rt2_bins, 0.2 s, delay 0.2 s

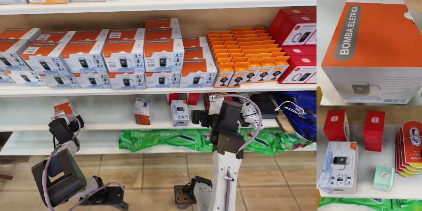R 272 -266 214, 85 2 -53, 2 -100 -2, 94. L 334 452 54, 78 49 -38, 53 -85 0, 94. Camera -111 -55 748, 62 0 -78, -1 -100 -1

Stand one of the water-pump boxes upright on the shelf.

0 128 128 128 128 128 128 0 128 128 128 128 128 128 0
